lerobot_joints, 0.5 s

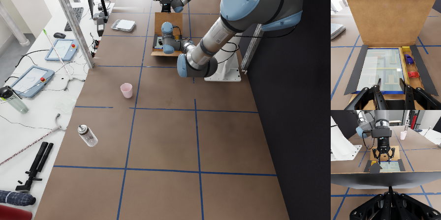R joints 53 -87 81 0 141 -3, 424 -409 115, 2 66 -75, 100 -3 0, 0. L joints -23 -156 -49 -142 -110 7, 402 -221 41, -1 -54 -84, -100 2 0, 60. Camera 372 1111 1020, 2 -57 -82, -100 -3 -1
{"right_j1.pos": 53.5, "right_j2.pos": -87.1, "right_j3.pos": 81.1, "right_j4.pos": -0.1, "right_j5.pos": 141.3, "right_j6.pos": -3.1, "right_grip.pos": 0, "left_j1.pos": -22.8, "left_j2.pos": -156.0, "left_j3.pos": -49.2, "left_j4.pos": -142.5, "left_j5.pos": -110.4, "left_j6.pos": 6.7, "left_grip.pos": 69}

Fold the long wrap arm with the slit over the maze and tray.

{"right_j1.pos": 50.1, "right_j2.pos": -85.0, "right_j3.pos": 77.5, "right_j4.pos": 1.9, "right_j5.pos": 138.0, "right_j6.pos": -2.5, "right_grip.pos": 0, "left_j1.pos": -22.6, "left_j2.pos": -155.9, "left_j3.pos": -49.2, "left_j4.pos": -142.2, "left_j5.pos": -110.5, "left_j6.pos": 6.8, "left_grip.pos": 68}
